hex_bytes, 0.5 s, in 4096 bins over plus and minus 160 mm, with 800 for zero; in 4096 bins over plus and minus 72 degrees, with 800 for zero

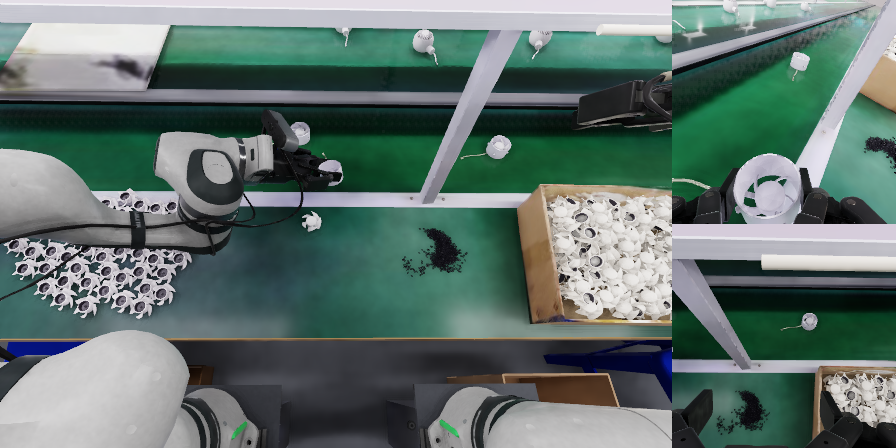R 330 304 278, 0 86 52, 100 1 -2, 89. L 3 644 437, 84 48 25, 42 -29 -86, 52. Camera 720, 2 90 43, 100 -2 0

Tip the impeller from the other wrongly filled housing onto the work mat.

8008008008008008000017A966893B8077BC961DCB
